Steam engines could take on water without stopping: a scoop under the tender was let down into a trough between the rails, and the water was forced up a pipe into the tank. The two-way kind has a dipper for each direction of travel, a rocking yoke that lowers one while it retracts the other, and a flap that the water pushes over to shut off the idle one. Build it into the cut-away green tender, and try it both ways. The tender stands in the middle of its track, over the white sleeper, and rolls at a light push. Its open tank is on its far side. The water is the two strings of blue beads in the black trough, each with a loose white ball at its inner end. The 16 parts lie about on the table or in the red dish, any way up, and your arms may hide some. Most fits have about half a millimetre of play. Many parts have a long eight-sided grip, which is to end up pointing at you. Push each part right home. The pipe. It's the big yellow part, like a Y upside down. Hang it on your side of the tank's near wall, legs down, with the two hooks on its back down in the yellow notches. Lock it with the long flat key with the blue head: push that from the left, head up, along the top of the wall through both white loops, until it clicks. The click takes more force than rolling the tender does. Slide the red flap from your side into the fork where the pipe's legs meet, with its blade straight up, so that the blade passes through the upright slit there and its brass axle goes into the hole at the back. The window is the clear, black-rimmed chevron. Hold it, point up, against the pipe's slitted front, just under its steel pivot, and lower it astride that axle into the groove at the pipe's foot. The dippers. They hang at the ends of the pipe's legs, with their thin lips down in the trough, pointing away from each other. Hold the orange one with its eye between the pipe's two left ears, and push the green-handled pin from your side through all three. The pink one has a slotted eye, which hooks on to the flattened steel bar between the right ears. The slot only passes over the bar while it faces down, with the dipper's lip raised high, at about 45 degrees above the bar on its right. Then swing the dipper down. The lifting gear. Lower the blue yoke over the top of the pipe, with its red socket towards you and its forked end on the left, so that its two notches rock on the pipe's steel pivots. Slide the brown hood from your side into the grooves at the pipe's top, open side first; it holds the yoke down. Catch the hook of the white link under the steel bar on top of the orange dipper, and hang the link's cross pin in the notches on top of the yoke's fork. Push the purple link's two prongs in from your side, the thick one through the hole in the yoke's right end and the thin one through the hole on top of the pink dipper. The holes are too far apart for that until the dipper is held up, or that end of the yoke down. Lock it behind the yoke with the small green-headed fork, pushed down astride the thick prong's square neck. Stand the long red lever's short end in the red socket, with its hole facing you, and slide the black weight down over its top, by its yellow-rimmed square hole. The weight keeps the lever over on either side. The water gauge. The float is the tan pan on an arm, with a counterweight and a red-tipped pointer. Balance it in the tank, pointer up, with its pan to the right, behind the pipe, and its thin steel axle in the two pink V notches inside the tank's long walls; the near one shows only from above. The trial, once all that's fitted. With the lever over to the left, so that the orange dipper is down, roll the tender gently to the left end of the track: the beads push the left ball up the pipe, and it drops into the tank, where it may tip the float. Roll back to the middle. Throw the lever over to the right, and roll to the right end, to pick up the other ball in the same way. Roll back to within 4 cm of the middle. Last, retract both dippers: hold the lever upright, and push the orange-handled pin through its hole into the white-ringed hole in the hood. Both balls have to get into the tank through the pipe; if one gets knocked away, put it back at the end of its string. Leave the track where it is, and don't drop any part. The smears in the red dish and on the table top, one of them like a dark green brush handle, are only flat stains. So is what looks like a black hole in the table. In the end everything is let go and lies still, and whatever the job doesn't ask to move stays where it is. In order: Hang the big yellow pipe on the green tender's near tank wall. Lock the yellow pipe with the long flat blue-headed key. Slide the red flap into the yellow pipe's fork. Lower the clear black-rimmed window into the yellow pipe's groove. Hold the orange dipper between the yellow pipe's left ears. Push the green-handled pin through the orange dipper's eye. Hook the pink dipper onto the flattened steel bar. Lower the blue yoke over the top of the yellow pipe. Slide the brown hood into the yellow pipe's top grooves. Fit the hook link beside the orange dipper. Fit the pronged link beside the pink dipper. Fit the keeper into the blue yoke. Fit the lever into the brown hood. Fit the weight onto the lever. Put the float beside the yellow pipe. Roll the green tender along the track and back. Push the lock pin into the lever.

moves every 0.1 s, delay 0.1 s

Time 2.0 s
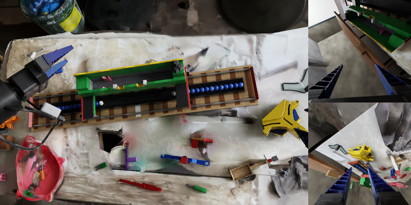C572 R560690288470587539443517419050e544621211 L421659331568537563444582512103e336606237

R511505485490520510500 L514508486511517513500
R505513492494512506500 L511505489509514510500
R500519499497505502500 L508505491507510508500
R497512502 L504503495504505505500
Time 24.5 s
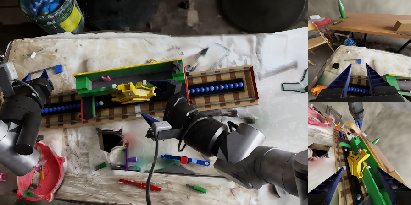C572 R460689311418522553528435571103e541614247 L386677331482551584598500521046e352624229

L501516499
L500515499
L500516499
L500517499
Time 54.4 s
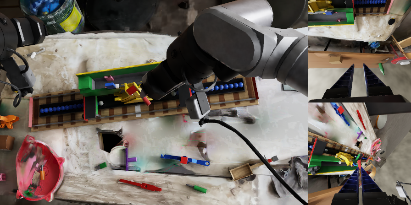C572 R464655302439578485439442446009e552586260 L408638340495586550400499492031e356552279

R472463517490517516492 L502498501
R475467515491515514492 L502498501
R479472512492512512492 L502498501
R482477509494509510492 L502498501
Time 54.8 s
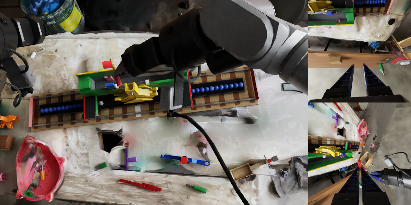C572 R453640309421560492444423470009e552588259 L408638340495586550400499492031e356552279

R485482507495508507492
R492490503498504504492
R497496500
hold
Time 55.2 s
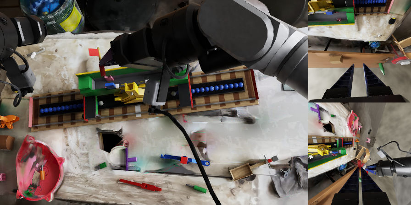C572 R449634312415553497449417478009e551589259 L408638340496586551400499492031e356552279

hold
hold
L512509500500503491495
L525518499499505483495
L530525491496506477500
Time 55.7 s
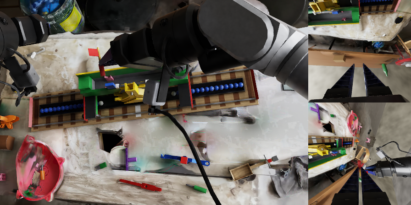C572 R449634312415552497449417478009e551589259 L413639340506586551400509496027e354554278

L536523490496508472500
L532517486497508471500
L529511482497507471500
L523503478497507472500
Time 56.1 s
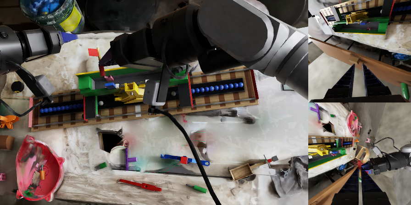C572 R449634312415552497449417478009e551589259 L429646334547577543413548507026e346562273

L518497475498507474500
L511492472499507475500
L507488469498508476500
L500486467498507478500e492498490
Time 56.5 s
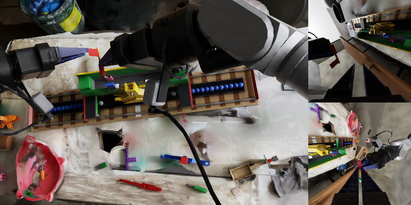C572 R449634312415552497449417478009e551589259 L438642323579553532441579515026e339567266

L497483466498507479500
L498484469498506481500
L500487472498505484500
L508495484499503491500
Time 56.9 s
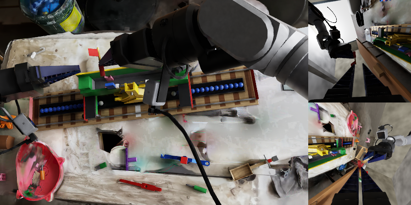C572 R449634312415552497449417478009e551589259 L438633309594526522470594518026e336568263

L515504496499501497500e502516502
L513503499e502513502
L504502499
L500503499
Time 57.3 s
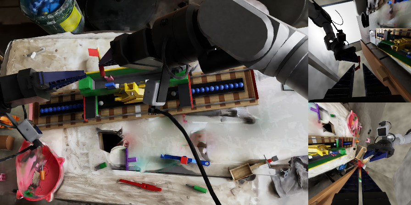C572 R449634312415552497449417478009e551589259 L442633307596521520476595518026e336572263

L500502499
L501502499
L501502499
L500502499
L501502499
L501502499
L500502499
L501502499
L501502499
L500502499
L505503499
L509504500
L511504499
L510504499498500499500
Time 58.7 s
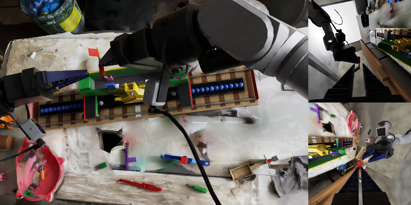C572 R449634312415552497449417478009e551589259 L444633307596521520475595518026e337573263

L507504499
L506504500
L506504501
L507504500
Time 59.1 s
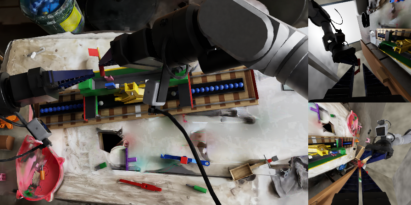C572 R449634312415552497449417478009e551589259 L447634308596521520476596517026e338575264

L506504500
L506504499
L506504500
L505504500
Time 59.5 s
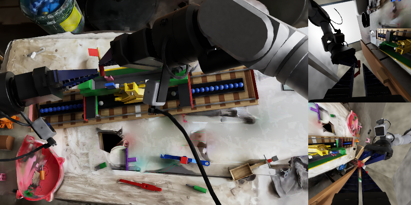C572 R449634312415552497449417478009e551589259 L449634308596521520476596517026e339576265

L504503500
L503503499
L504503499
L504503499
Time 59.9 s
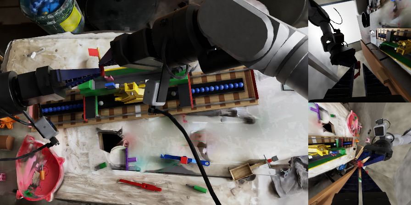C572 R449634312415552497449417478009e551589259 L450634308596521520476596517026e340577266

L504503499
L504504500
L505503500
L504503500
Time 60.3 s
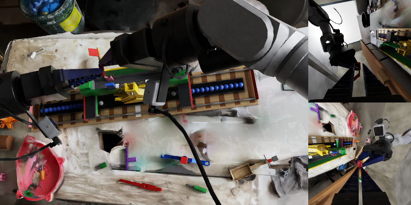C572 R449634312415552497449417478009e551589259 L451635308596521520476596517026e340578266

L504503499
L504504499
L504503499
L503503499
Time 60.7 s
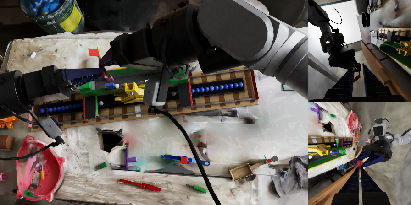C572 R449634312415552497449417478009e551589259 L452635308596521520476596517026e341578267

L502503499499500500473
L502503499499500500473
L501503499499500500488
L501502499499500500491
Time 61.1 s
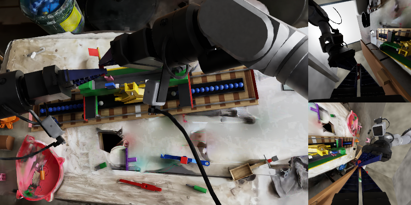C572 R449634312415552497449417478009e551589259 L453635309596521520476596516009e341579267

L501502499499500500491
L502502499499500500491
L502502499
L501502499
L501502499
L501502499
L501502499
L501502499
L501502499
L501502499
L501502499
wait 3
R499499500500500500514
R499499499500500500513
R500500500500500500509
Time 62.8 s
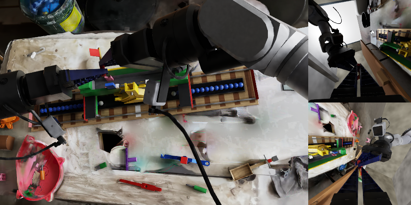C572 R449634312415552497449417478016e552589259 L453636309596521520476596516009e341579267

R501501501
R502502501
R502502501
R512495502
R522489503
R525487505
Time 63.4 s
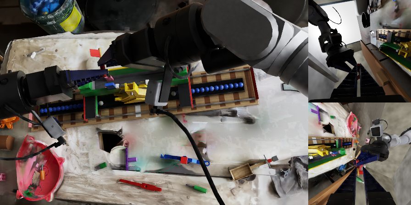C572 R451631311415552496450416478021e553588258 L453636308596521520476596516009e341579267

R524489504
R515495503
R507500503
R503502501
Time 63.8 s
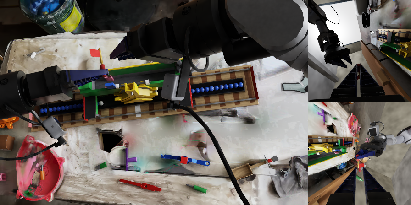C572 R458627312415552496450416478021e556585256 L453636308596521520476596516009e341579267

R502502501
R503502502
R503502502
R502502502
R502502502
R502502502
R502501501
R502501501
R502501501
R502501501
R508514500503501499540 L500515495501498505491
R514527499506501499540 L501531490501496510491
R520539496508500498540 L503539485499496511491
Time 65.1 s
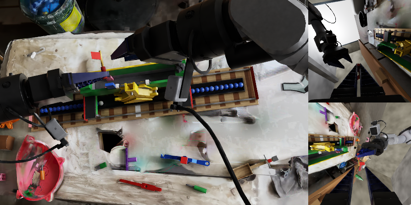C572 R460631312415553499449418475045e556586254 L452641308594526523470594517009e341582265

R523544496511500498540 L506540484498497511491
R524547496511501498537 L505536486497497510491
R523547496510501498520 L505531488496497508491
R522545497509501498506 L504538488495498509491
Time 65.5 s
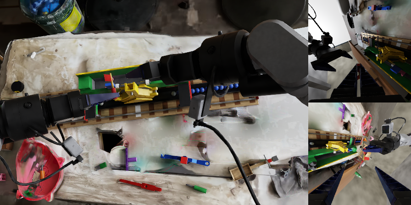C572 R469649310417555507447425462100e558593245 L453658302586543526452587513009e340597256

R522544497509501498500 L504546486493499512491
R519538497508501499500 L503551485490500512491
R517533498507502499500 L504551484489502510491
R514525499506501499500 L503551486488504509491
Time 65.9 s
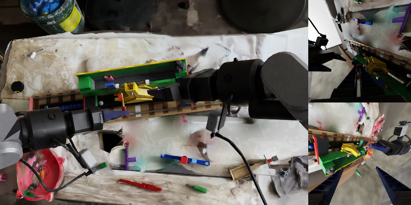C572 R477666308419556515444432452103e557602238 L453679295577560520438578504009e345610250

R511521499504501499500 L504548489488505508491e523507524
R506511500 L502535502492504505491e521504521
R502504499 L501522511495502502491
L499511519
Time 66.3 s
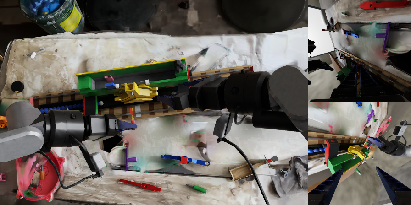C572 R480673308420556519443436449103e556605235 L454696291572570505430572496009e353612257

L500506518
L501502511
L503499505
L504498501
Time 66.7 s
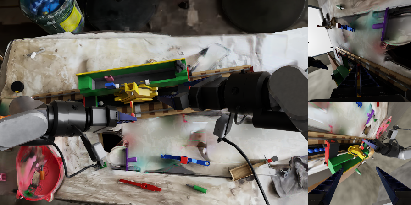C572 R481673308420556519443436449103e556605235 L453699297571570505430571496009e356613260

L504498501
L504497501
L504498501
L504498501
L504498501
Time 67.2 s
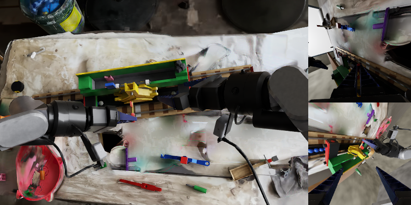C572 R481673308420556519443436449103e556605235 L453699297571570505430571496009e356613260

L504498501
L504498501
L504498501
L504498501
L502498502
L501499501
hold
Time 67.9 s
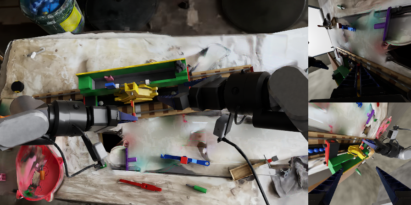C572 R480673308420556519443436449103e556605235 L454699297571570505430571496009e357613261

hold
L502499502500500502491
L504499503500499503491
L506498502
L504500500500500502491
L503501501
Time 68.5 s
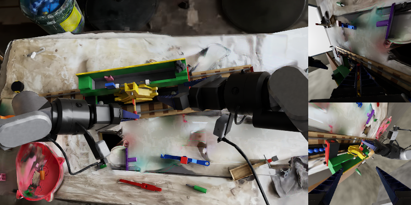C572 R480673308420556519443436449103e556605235 L455699298569572506428569495009e358612262

L505499500501500502491
L503500500
L503499499
hold
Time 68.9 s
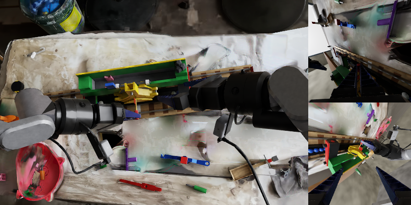C572 R480673308420556519443436449103e556605235 L456699298567574507426567495009e359612263

L500499501
L500499502
L499500503
L499501503
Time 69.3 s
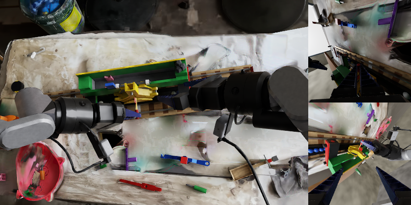C572 R480673308420556519443436449103e556605235 L456698299567574507426567495009e359612263

L500500503
L500500503
L500500503
L500501502
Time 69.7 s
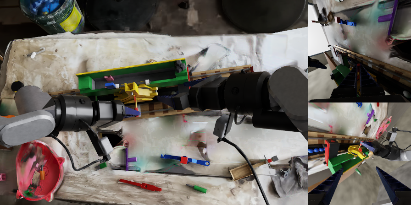C572 R480673308420556519443436449103e556605235 L456698300567574507426567495009e360612264

hold
hold
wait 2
L500500501
L500500503500500499491
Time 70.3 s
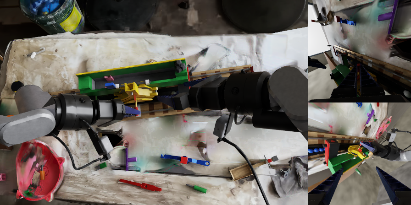C572 R480673308420556519443436449103e556605235 L456699301567574507426567495009e360612264

L500500503500500498491
L499500503
L499500502
hold
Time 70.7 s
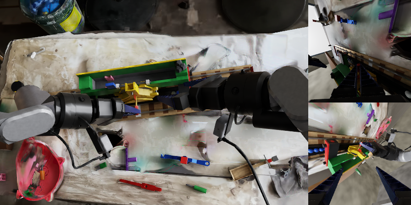C572 R480673308420556519443436449103e556605235 L456699302568573507427568496009e360612264

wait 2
L500500502
L500500503
L499500504
L499500504499500499491
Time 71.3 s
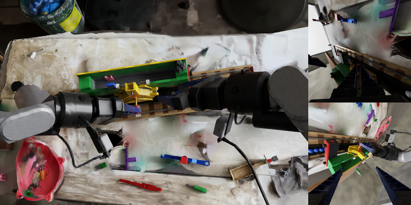C572 R480673308420556519443436449103e556605235 L456698302568573507427569495010e360612264

L500500504
L500500504
L499500503
L499500504
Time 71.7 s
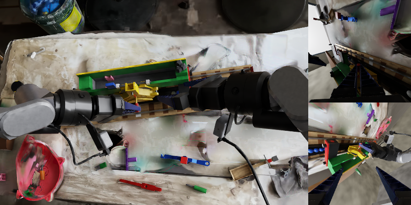C572 R480673308420556519443436449103e556605235 L456698304569572506428569495010e361612265

L500500504
L500500504
L500500504500499500491
L499500503
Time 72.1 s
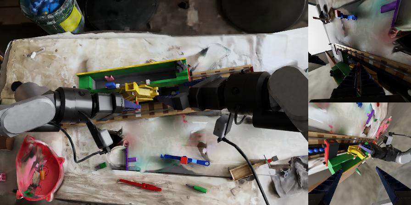C572 R480673308420556519443436449103e556605235 L456698305569572506428569494010e362612265

hold
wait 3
L496500501
L493500500
L493500500
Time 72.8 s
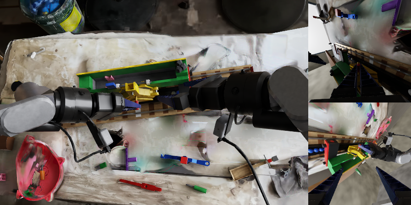C572 R480673308420556519443436449103e556605235 L456698305569572506428570494009e362612265

L495500500
L497500501
L497500501
L497500500
L497500501
L497500501
L497501501
L497501501
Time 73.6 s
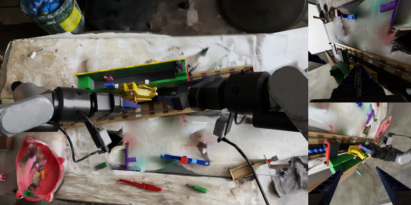C572 R480673308420556519443436449103e556605235 L455698305569572506428570494009e361612264

L497500501
L497500500
L497500500
L497500501
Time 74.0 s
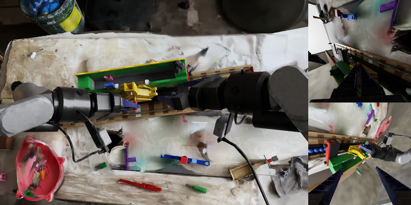C572 R480673308420556519443436449103e556605235 L455698305569572506428570494009e361612264

R515503502499501497460 L497501501500500500514
R530506503497503493460 L497501501500500500510
R545508505496505489460 L488488499500499500506
R549509505496505487465 L479476497
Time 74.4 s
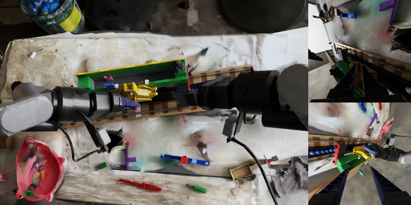C572 R489675308424562520437438453063e558602235 L454697306569572507429570494019e360611264

R552510504496507486477 L479462502
R553510505496508486491 L485451506
R552510503495509486500 L491446514
R552510504495510486500 L493450516
